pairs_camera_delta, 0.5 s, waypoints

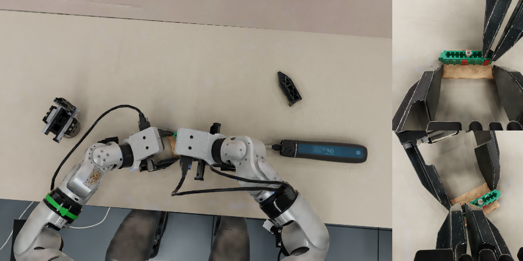R -27 43 993, -70 4 71, 14 -97 19, 4. L -50 33 1013, 81 -14 57, 30 93 -20, 49. Camera 1010, 0 -19 -98

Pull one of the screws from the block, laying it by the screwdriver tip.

R: position x=+0 y=-2 z=-11 rotation rx=-0.5 ry=+0.0 rz=+0.5 grip=-4 | L: position x=+0 y=+0 z=+1 rotation rx=-0.1 ry=-0.4 rz=-0.5 grip=-42
